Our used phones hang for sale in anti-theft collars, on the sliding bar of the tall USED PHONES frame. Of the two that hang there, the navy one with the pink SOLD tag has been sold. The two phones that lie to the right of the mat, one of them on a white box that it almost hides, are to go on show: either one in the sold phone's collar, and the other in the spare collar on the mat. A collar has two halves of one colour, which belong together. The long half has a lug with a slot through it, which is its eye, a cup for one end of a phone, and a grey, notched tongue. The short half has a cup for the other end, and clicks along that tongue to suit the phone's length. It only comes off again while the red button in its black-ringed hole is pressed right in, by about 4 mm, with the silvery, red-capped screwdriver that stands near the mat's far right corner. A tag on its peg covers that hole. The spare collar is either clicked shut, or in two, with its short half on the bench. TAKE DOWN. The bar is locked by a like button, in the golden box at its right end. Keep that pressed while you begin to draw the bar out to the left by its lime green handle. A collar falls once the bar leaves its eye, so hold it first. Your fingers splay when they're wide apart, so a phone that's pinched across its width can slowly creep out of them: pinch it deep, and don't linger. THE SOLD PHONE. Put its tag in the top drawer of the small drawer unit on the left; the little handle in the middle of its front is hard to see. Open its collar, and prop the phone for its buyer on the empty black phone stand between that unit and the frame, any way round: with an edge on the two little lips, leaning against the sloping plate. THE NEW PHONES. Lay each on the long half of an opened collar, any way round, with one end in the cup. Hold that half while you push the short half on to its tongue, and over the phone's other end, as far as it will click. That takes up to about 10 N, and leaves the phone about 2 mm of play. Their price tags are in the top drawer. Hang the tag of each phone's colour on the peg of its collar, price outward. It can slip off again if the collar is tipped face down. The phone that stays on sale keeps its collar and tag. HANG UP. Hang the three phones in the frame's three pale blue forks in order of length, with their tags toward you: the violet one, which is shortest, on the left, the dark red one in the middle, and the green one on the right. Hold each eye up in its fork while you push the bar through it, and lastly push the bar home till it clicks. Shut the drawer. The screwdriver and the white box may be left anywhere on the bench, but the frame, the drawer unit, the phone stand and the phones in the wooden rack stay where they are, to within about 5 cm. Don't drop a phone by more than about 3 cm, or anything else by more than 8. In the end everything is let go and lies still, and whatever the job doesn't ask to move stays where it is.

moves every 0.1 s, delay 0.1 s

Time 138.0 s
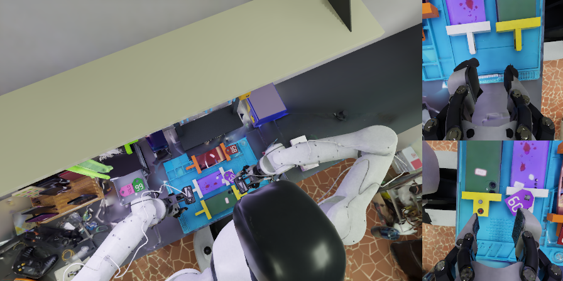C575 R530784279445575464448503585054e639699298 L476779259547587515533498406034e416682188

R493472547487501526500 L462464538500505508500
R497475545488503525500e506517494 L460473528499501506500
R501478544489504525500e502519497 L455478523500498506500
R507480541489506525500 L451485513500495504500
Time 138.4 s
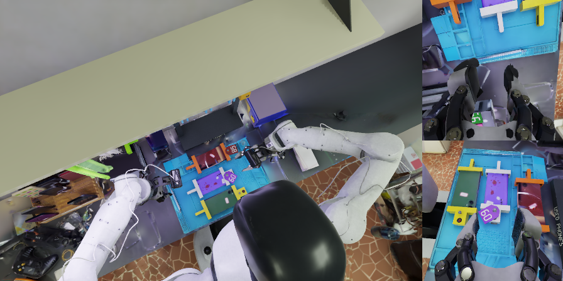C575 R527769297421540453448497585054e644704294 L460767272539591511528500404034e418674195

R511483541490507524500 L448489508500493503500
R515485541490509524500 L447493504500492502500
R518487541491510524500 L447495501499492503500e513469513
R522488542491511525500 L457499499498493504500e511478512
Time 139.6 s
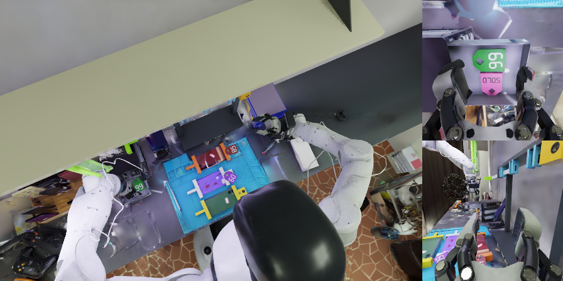C575 R545748337414452484484495599054e636727293 L428769276523597512542501409070e425660205

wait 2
L500507501
L500514503
L500517502
L499517502e503503515
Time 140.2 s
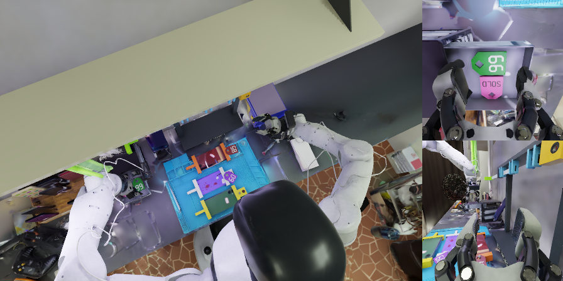C575 R545748337414452484484496599054e636727293 L428773276523597511542501409070e425662208

L499515501e505501515
L497514498
L498509498
L499504500
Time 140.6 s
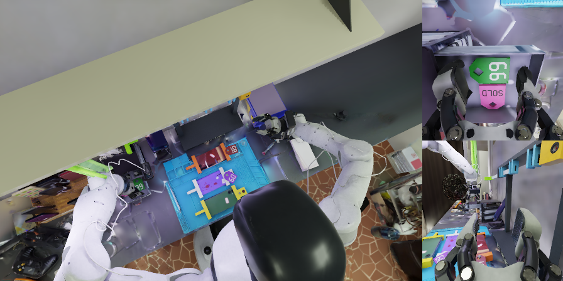C575 R545748337414452484484496599054e636727293 L428778276523597511542500409070e426663212

L499501501500499500474e504497506
L499500501500499500474e504496505
L499501498500500500483
L499501498500500500489
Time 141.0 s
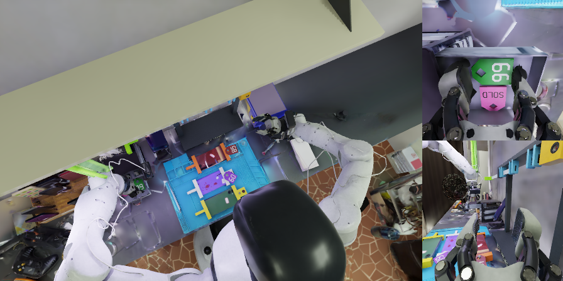C575 R545748337414452484484496599054e636727293 L428778277523596512543501410056e427662213

L499501498499500500489
L499501499499500501489
hold
hold
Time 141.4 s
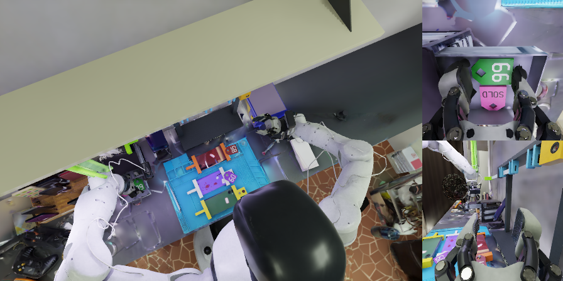C575 R545748337414452484484496599054e636727293 L428778277523597512543501410056e427662213

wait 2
L500498499
L500494499
L500481500
L501468502
L500469504e511480495
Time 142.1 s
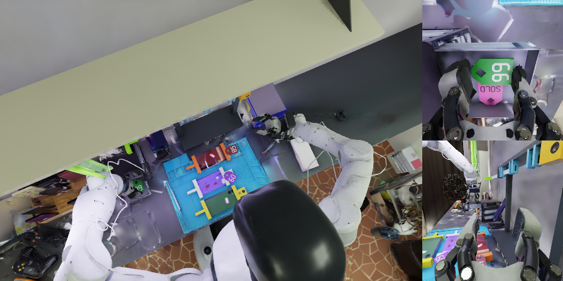C575 R545748337414452484484496599054e636727293 L428774276523597510543499410056e428660212

L500477503e512482500
L500488501
L501495502
L502498502
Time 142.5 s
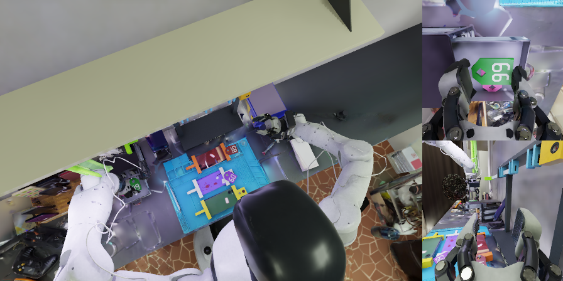C575 R545748337414452484484496599054e636727293 L427767276522597511543500410056e431654211

L503498502
L502498502
L502498502
L501498502
L501498502
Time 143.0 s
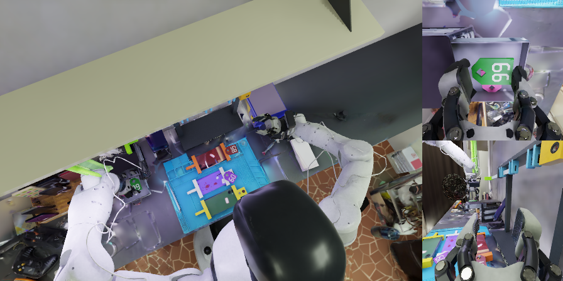C575 R545748337414452484484496599054e636727293 L428766276523597511543500410056e431654211

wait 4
L506500500
L512500500
L526501498
L538502498
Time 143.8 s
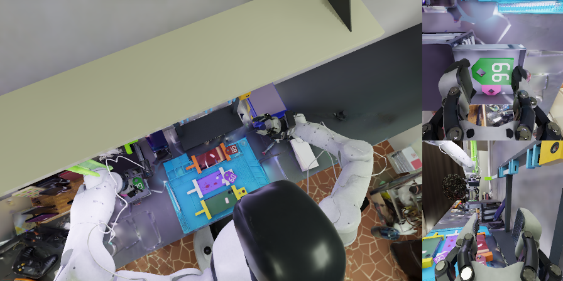C575 R545748337414452484484496599054e636727293 L432766277523597512544501410056e432652211

L553503496
L562503496500502500490
L567507494500504500490
L566512493499505500490
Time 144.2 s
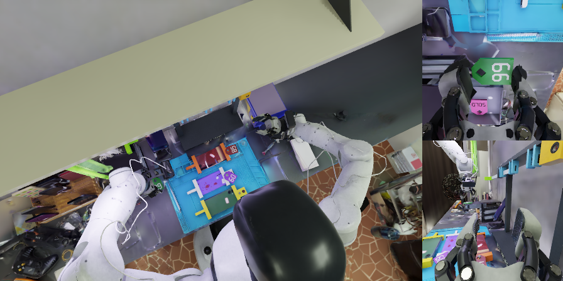C575 R545748337414452484484496599054e636727293 L457768277523596513543502410056e440647216

L566517490499507500490
L565521489499508500490
L565522488498508500490e510512528
L565522489499508500490e509516530
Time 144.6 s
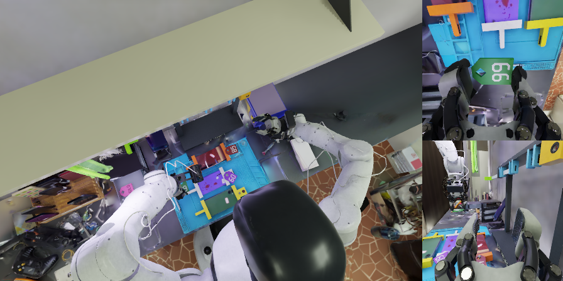C575 R545748337414452484484496599054e636727293 L483775274523597510535502406056e448647226

L567522489499508499490
L566522488499508499490
L565522489499508499490
L563522488499508500490e523529535
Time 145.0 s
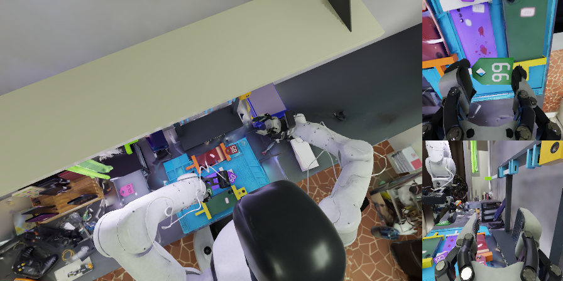C575 R545748337414452484484496599054e636727293 L510783270525597508525501403056e455655240

L556521489499506500490e520531530
L551520487499504499490
L540519487
L532518486
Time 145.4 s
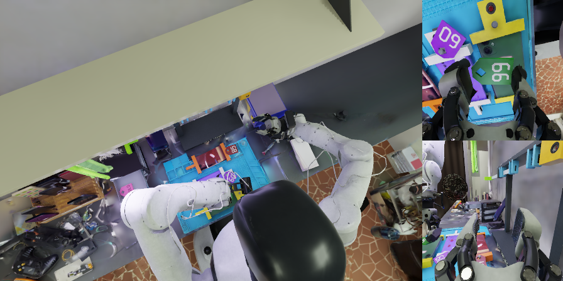C575 R545748337414452484484496599054e636727293 L528791266525597506519501402056e463663250

L522513489
L515509492e505515507
L507504497e499510504
L503502499
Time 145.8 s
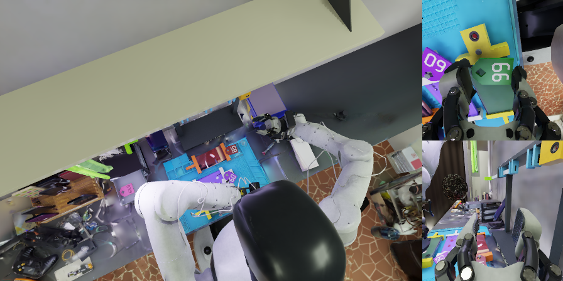C575 R545748337414452484484496599054e636727293 L537795261525597505518500402056e469670255

hold
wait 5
L501500501
L504501502
L504501502
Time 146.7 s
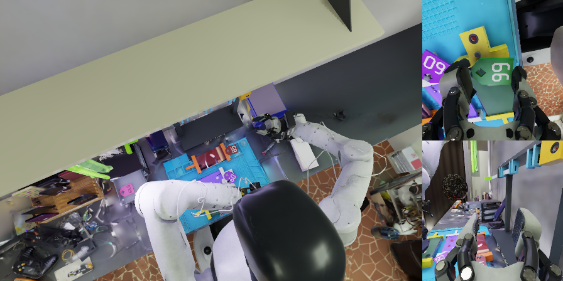C575 R545748337414452484484496599054e636727293 L537796262525597505519501402056e469671255

L505501501
L505502501
L506502501
L504501500500499500490
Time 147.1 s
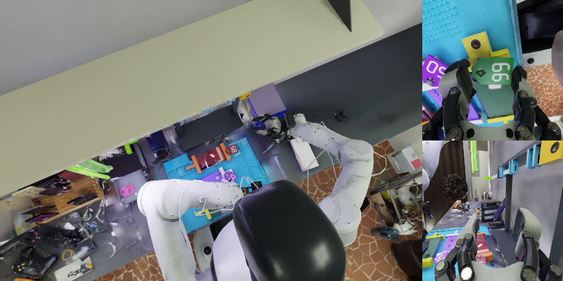C575 R545748337414452484484496599054e636727293 L539796263525597506519501402056e470672256

L504501500e497507501
L505501500e496508502
L507501502
L505501502
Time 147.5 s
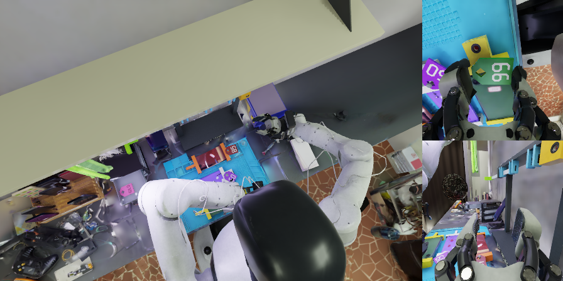C575 R545748337414452484484496599054e636727293 L540797263525597506520501402056e469674256

L504502501
L504504500
L503503500
L501504500e496508501
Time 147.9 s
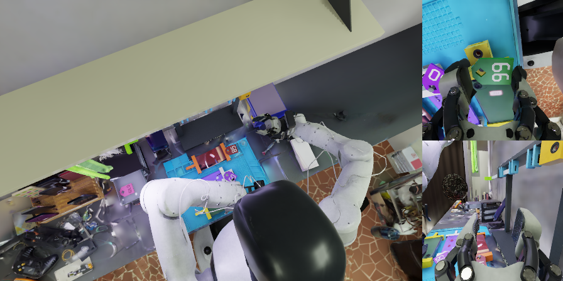C575 R545748337414452484484496599054e636727293 L542798264525597506520501402056e470676257

L500505500e495510501
L501504499
L501504499
L500505500
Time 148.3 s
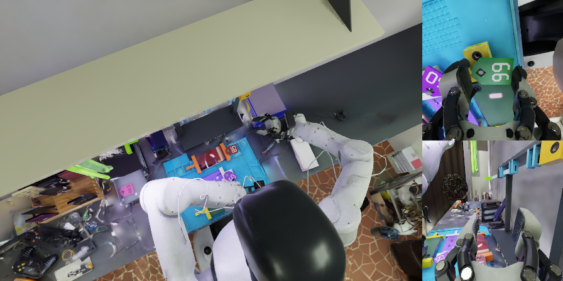C575 R545748337414452484484496599054e636727293 L542799264525597506520501402056e469678257

L500504499
L501502499
hold
hold
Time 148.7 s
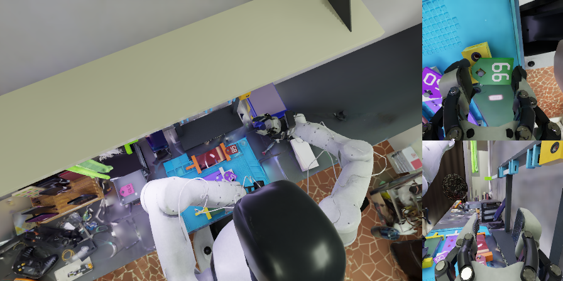C575 R545748337414452484484496599054e636727293 L542800264525597506520501402056e469679257

hold
L500500500500500500516
L500500500500500500516
L500500500500499500512
hold
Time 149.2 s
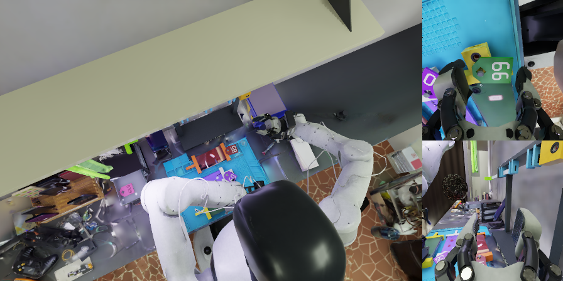C575 R545748337414452484484496599054e636727293 L542800264525597506520501402070e470679257

hold
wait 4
L500494500
L500487500
Re500506497 L498482504
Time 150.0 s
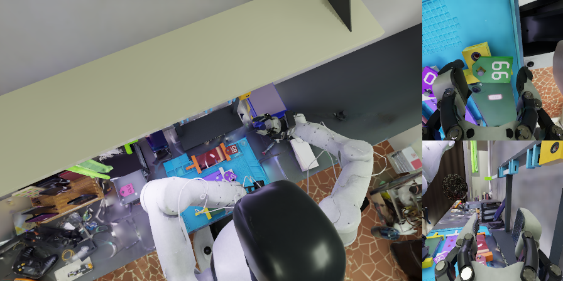C575 R545748337414452484484496599054e636727293 L542799264525597506521501402070e469678257

Re500507496 L497481507
L493484513
L489487516501499499500e483495493
L480490517502494497489e472498489
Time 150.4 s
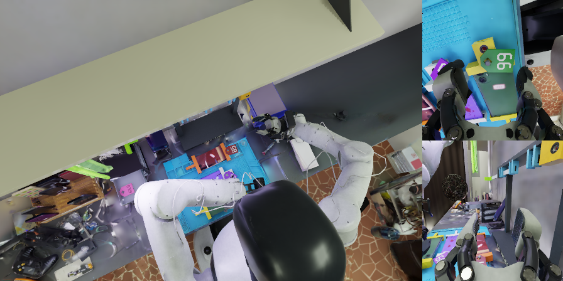C575 R545749337414452484484496599054e636728292 L539792268525597506521501402070e463673254

L475492515502491495489
L463492514503487494468
L454490517504484493474
R495505495502499496500 L449489518504482492460
